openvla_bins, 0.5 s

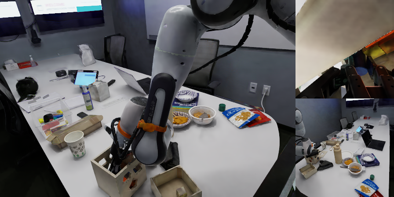R -142 292 708, -36 83 42, 7 47 -88, 26. Camera 613, -10 -90 -43

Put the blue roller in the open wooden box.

136 84 107 128 128 128 0
